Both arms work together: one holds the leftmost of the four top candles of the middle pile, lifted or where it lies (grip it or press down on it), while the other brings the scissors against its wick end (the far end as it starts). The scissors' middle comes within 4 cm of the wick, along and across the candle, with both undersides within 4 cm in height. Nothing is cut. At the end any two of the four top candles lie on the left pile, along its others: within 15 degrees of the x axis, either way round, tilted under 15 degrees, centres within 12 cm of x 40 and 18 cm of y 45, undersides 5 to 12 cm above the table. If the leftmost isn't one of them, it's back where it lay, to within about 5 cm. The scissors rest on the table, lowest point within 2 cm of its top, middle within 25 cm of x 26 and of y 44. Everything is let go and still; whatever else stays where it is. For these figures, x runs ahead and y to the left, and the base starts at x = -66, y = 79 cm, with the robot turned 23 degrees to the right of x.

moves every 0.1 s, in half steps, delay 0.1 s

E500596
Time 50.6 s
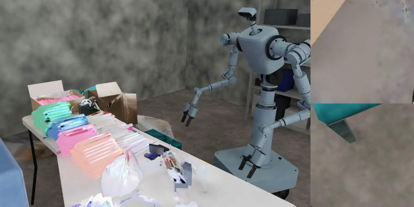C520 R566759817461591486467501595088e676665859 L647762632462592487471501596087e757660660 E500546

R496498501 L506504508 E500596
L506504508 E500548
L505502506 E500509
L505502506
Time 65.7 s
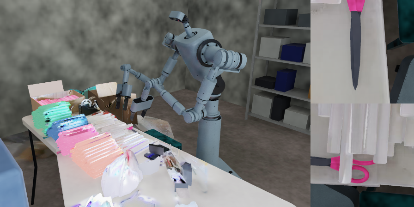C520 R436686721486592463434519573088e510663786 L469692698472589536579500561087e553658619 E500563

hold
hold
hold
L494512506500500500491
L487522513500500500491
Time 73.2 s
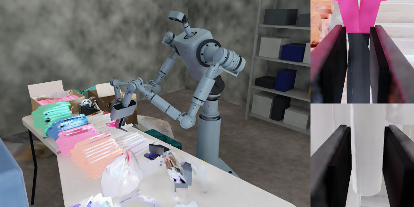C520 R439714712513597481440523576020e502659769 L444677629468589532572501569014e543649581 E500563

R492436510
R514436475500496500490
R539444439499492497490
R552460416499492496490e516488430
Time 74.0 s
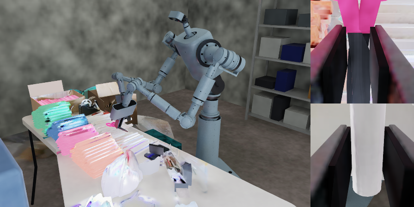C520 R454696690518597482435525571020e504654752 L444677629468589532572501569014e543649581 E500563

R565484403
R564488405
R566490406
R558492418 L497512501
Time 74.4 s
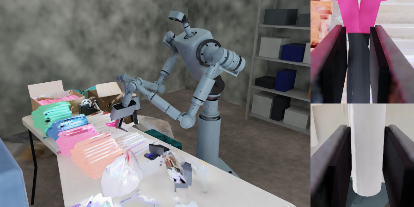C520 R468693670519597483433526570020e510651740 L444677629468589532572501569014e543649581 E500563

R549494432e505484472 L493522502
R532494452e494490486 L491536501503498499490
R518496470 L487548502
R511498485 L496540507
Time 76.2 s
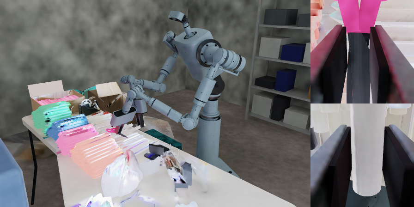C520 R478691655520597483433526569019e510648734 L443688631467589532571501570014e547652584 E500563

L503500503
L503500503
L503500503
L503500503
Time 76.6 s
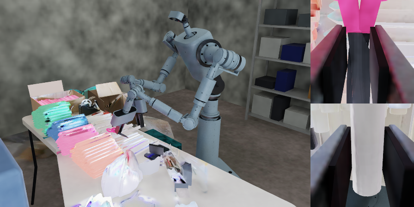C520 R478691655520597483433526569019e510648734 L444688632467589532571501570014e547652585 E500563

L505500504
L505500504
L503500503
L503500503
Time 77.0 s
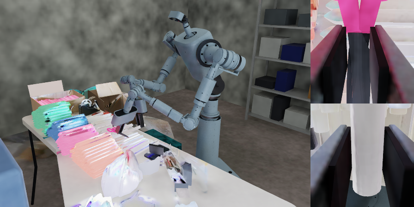C520 R478691655520597483433526569019e510648734 L444688633467589532571501570014e548653585 E500563

L505500504
L505500504
L503502503
L503500503
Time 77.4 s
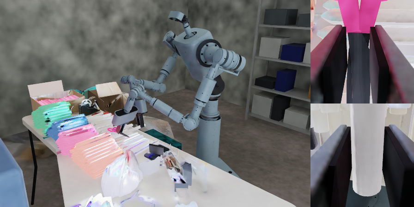C520 R478691655520597483433526569019e510648734 L445688633467589532571501570014e548653585 E500563

L503500503
L503500503
L505500504
L505500504
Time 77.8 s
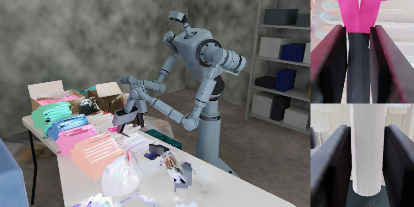C520 R478692655520597483433526569019e510648734 L446688634467589532571501570014e548653586 E500563

L503502503
L500500500
L500500500
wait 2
L492496491
L483490480
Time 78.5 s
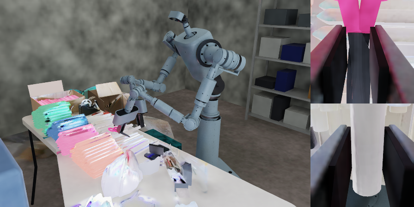C520 R478692655520597483433526570019e510648734 L446688634467588533572501570014e548653585 E500563

R500516500 L487466477
R500532500 L493446477498502499490
R499536502 L495452482
R499536502502500501490 L494462486
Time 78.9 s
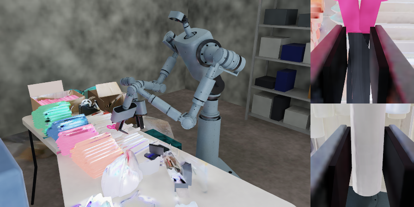C520 R477695655519597482433526570019e511648735 L444680631468589533572500569014e544651584 E500563

R499528502e492506512 L498482493
R502520501e490504511 L498494499
R499510502
hold
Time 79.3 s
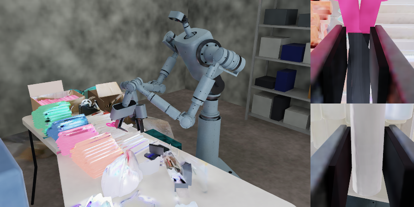C520 R477701655519597483433526569019e510649737 L444677629468589533572501569014e543649583 E500563

hold
hold
R500502500500500500514
R500502500500500500512
hold
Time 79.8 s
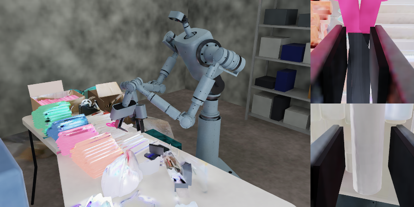C520 R477701655519597483433526569030e510650737 L444677629468589533572501569014e543649583 E500563

hold
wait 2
R497484503
R494470506
R474458521501502503500
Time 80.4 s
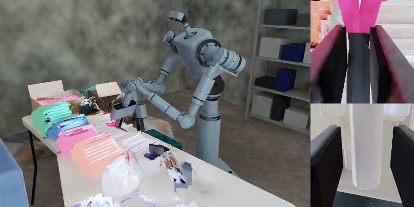C520 R477699656519597483433525569032e509649737 L444677629468589533572501569014e543649583 E500563

R458452539503502503500
R435476563506504508500
R417502582509508511500
R412510589510508509500
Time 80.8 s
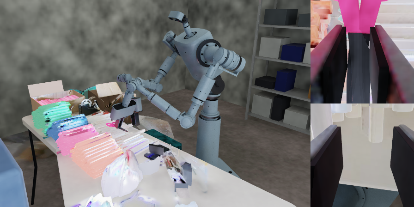C520 R466692666515598486434520572032e503649741 L444677629468589533572501569014e543649583 E500563

R414512590510508509500
R414510590510508509500
R414510590510508509500
R414516590510508509500e483504534
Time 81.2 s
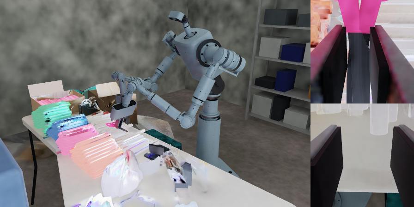C520 R450694683508599492436511576032e496650750 L444677629468589533572501569014e543649583 E500563

R416520590508506509500e488506530
R433526577503504503500
R446534569
R463526549
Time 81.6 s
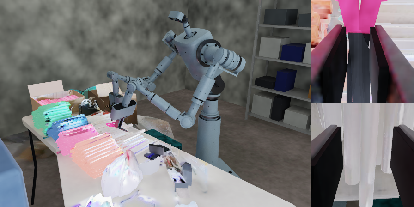C520 R431699703502600497439503579032e491651758 L444677629468589533572501569014e543649583 E500563

R477518532e507504504
R489508515e511504493
hold
hold
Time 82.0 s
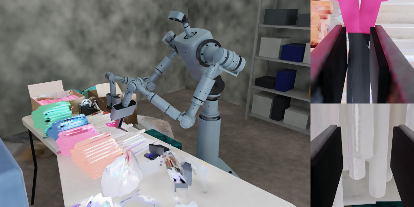C520 R427702710502600498440503580032e491652761 L444677629468589533572501569014e543649583 E500563

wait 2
R501514498 L507502511
R501526498 L515504524
R503536497500498500500 L529506545
R503546497e525510489 L540508565
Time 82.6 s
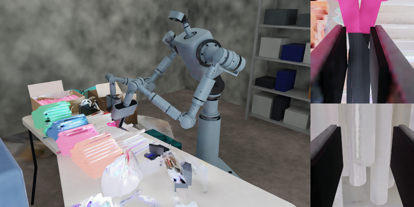C520 R426706709502600497440504580032e492652761 L446677632467589532572502570014e544650584 E500563

R503538499e524508485 L551512584
R503524497 L558514593
R503520499 L562514600500500500490
R502518501 L562512600
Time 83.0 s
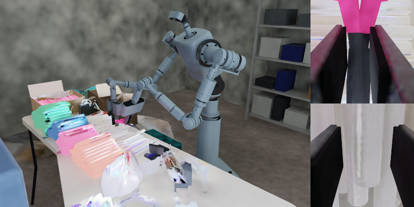C520 R427713709502600497439503579032e495654759 L457679650467589531572502570014e550656593 E500563

R500510500 L564512601500500500490e527518538
Re513500487 L564514601e527516540
Re513502485 L558532594500498500490
L552546593
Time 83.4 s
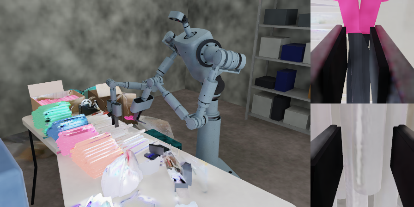C520 R427715709502600498439503579031e496654758 L469682669467589531571502570014e555660602 E500563

L535574574
L518598556
L506604533e544514525
L498604520e540512526
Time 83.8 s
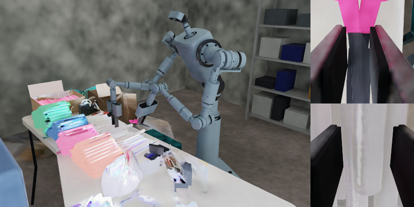C520 R427715709502600497439503579031e497654757 L475699686466589531570502571014e564663610 E500563

Re512502489 L496584513
Re513502487 L498562508
L499540504
L501526503
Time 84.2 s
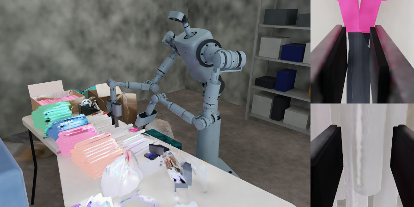C520 R427715709502600497439503579031e498654756 L474716689467589531570502571014e569665613 E500563

L499520502e515502513
L500518500e514502515
L504510501
hold
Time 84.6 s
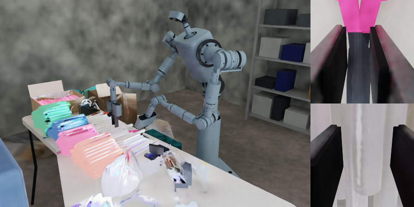C520 R427715709502600497439503579031e498654756 L473719690466589531570502571014e570665614 E500563

hold
hold
R502500501499500502479 L500502500500500500517
R502502501499500502479 L500500500500500500517
R503502499500500500491 L500500500500500500507
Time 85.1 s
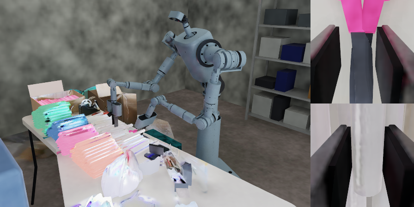C520 R427715709501600497439503579019e499654756 L473719689466589531570502571026e571665615 E500563

R500500500500500500491
R500500500500500500492
hold
R499486502 L503486497
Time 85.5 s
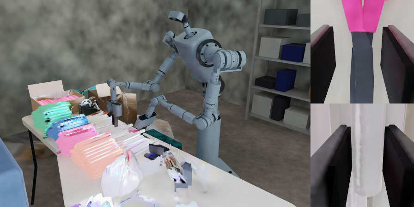C520 R427715709501600497439503579019e498654756 L473719689466589531570502571030e571665615 E500563

R499472502 L506472496
R501450498 L507448492
R501430496 L509428486
R528436465499494502490 L510404482
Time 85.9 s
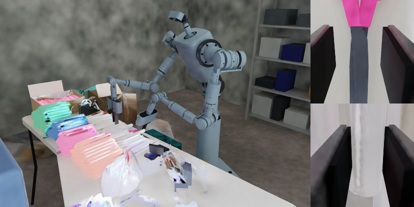C520 R428707709502600498439503579019e498653754 L476711688467589531571502571030e570665614 E500563

R559450435500488500490 L512386477
R577470418499486497490 L499398445500500500500
R580484415498488499490 L490416415497498497500
R585490414500492500490 L478440394495496496500
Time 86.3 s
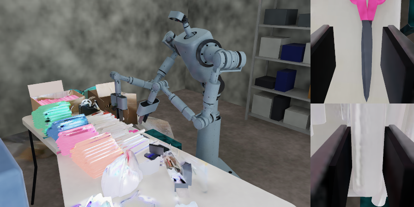C520 R440698695503600497433504574019e502651747 L478690679469590530570500571030e566664612 E500563

R585494412 L473462382494498494500
R585496412 L471470375494496494500
R582498415 L471470375494496494500e460478424
R566510431e525498481 L472470378494496494500e458474421
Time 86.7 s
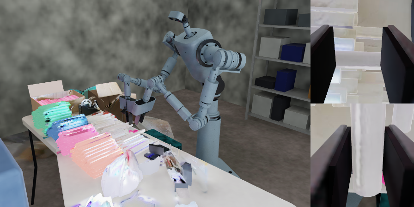C520 R458697677503600498431504573019e511650737 L473682653473593526569500573030e558661602 E500563

R553520446e513502494 L470470379493496496500
R527528475 L476476398493498496500
R506532494 L481478416495498496500
R503526499 L486484441
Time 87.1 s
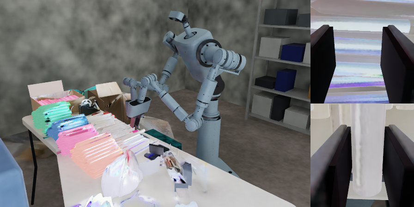C520 R467701667503600497431504572019e515650735 L469676630477595521567500574030e552656589 E500563

R502518501 L490490461498498499500
R500508500e489506515 L495496482
Re487506513 L497498495
R497500503
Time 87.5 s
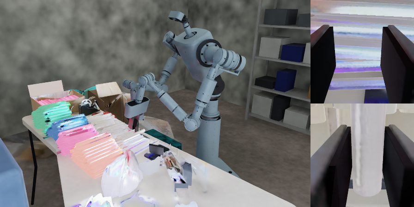C520 R467704667503600497431504572019e514650736 L467674623477595520567501574030e550654585 E500563

hold
hold
hold
hold
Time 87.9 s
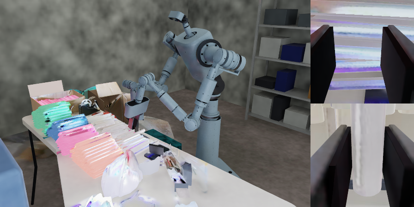C520 R467704667503600497431504572019e514651736 L467674623477595520567501574030e550654585 E500563

R500500500500500500514
R500500500500500500512
hold
hold
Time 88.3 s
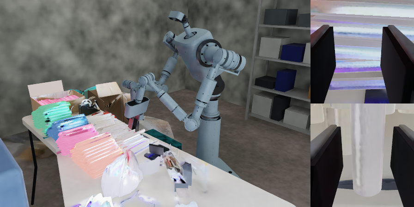C520 R467704667503600497431504572032e514651736 L467674623477595520567501574030e550654585 E500563

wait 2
R500484500
R500468500
R501438503490500505513
R504414506482500511513
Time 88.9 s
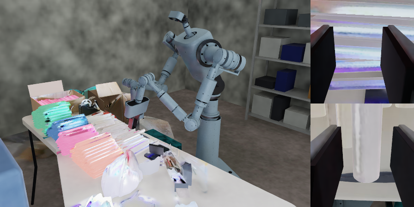C520 R467699667502600496431504572036e514651737 L467674623477595520567501574030e550654585 E500563

R509412511471498518534e518534548
R514414515462498526532e528546570
R511440516472500520526
R509462511482498511512
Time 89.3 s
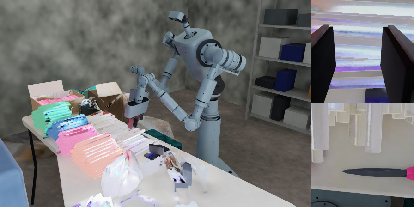C520 R469680669489596474429510569081e518657746 L467674622477595520567501574030e550654585 E500563

R504482506490498505500
hold
hold
hold
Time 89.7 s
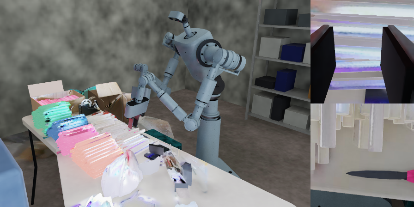C520 R470677670485594468428512568088e521659749 L467674623477595520567501574030e550654585 E500563

hold
hold
hold
hold
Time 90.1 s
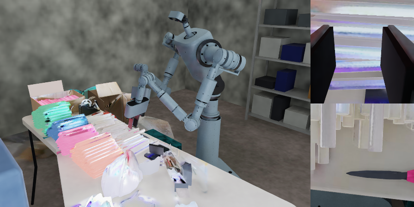C520 R470677670485594468428512568088e521659749 L467674623477595520567501574030e550654585 E500563

hold
hold
hold
hold
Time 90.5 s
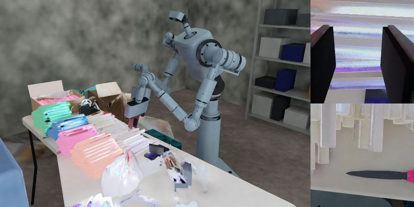C520 R470677670485594468428512568088e521659749 L467674623477595520567501574030e550654585 E500563

hold
hold
hold
hold
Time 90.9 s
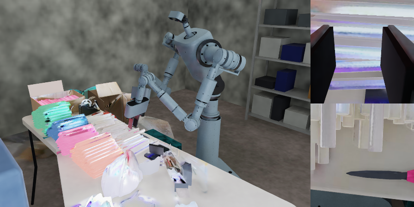C520 R470677670485594468428512568088e521659749 L467674623477595520567501574030e550654585 E500563

done
